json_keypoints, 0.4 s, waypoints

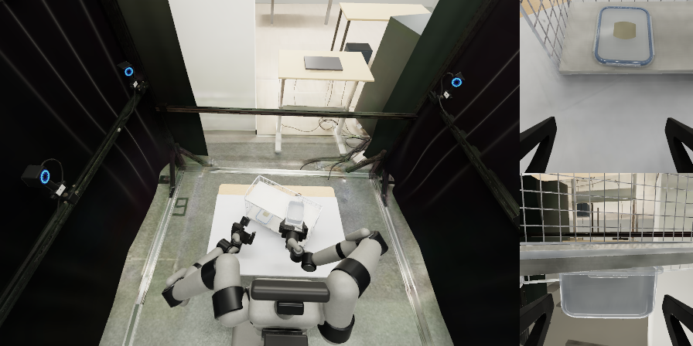R 412 -91 234, 94 -18 -30, 19 98 0, 89. L 428 151 86, 68 -38 -63, -48 -88 1, 89. Camera -111 67 1291, 62 2 -79, 4 -100 0
{"right": {"points": [299.2, -70.0, 269.9, 401.4, -144.8, 233.5, 421.8, -37.8, 234.0]}, "left": {"points": [346.8, 196.4, 161.0, 402.1, 102.8, 86.3, 454.8, 198.6, 85.4]}}

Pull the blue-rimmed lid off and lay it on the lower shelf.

{"right": {"points": [269.5, -65.1, 337.3, 366.6, -140.0, 288.7, 387.9, -32.3, 289.1]}, "left": {"points": [349.4, 199.3, 162.4, 404.2, 105.1, 88.1, 457.9, 200.8, 87.4]}}
